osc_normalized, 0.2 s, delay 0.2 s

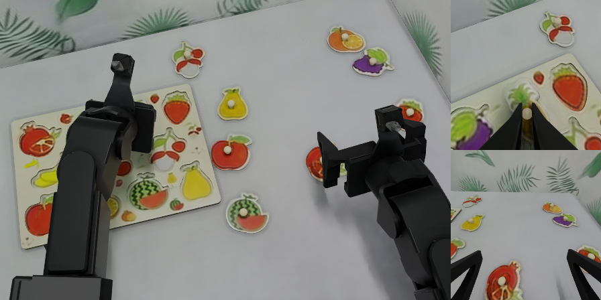R 449 -238 81, 94 -1 -34, 0 -100 3, 99. L 611 57 18, 62 -33 -71, -46 -89 1, 10. Camera 118 59 759, 46 -14 -88, -29 -96 0

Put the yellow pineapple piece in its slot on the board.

[0.000, 0.000, 0.000, 0.000, 0.000, 0.000, -0.98, 0.001, -0.001, 0.004, 0.000, 0.000, 0.000, 1.00]
